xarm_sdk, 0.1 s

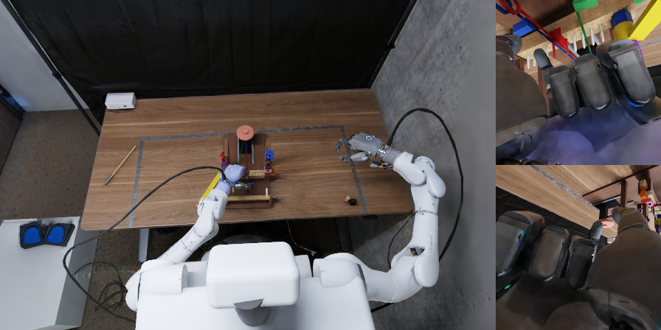R 491 -371 274, 16 39 -91, -94 -21 -26, 19, tips -58 -152 235, -55 -176 234, -27 -148 136, -6 -149 133, 15 -156 127. L 464 -14 118, 10 -35 -93, 99 12 6, 18, tips -52 158 227, -51 183 227, -23 156 128, -5 159 123, 14 165 116. Camera -113 17 1304, 48 -2 -87, -4 -100 0
right.set_servo_cartesian([490.6, -371.3, 274.3, -164.0, 19.4, -72.3])
right.set_gripper_position(171)
right.move_thumb(-58.3, -151.7, 234.6)
right.move_index(-55.1, -175.8, 234.0)
right.move_middle(-27.1, -148.3, 136.4)
right.move_ring(-5.8, -149.4, 133.4)
right.move_little(15.1, -155.8, 127.4)
left.set_servo_cartesian([463.7, -14.2, 117.6, 176.2, 21.1, 95.5])
left.set_gripper_position(163)
left.move_thumb(-51.6, 158.0, 227.0)
left.move_index(-50.6, 183.0, 226.9)
left.move_middle(-22.9, 156.3, 128.2)
left.move_ring(-4.6, 158.9, 123.4)
left.move_little(13.6, 165.1, 116.2)

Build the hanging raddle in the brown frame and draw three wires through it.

right.set_gripper_position(189)
right.move_thumb(-58.2, -151.9, 234.6)
right.move_index(-55.0, -175.4, 233.9)
right.move_middle(-27.1, -148.2, 136.5)
left.set_servo_cartesian([465.2, -19.5, 104.1, 176.1, 21.1, 95.5])
left.set_gripper_position(190)
left.move_thumb(-51.5, 158.2, 226.9)
left.move_index(-50.5, 182.7, 226.8)
left.move_ring(-4.5, 158.7, 123.6)
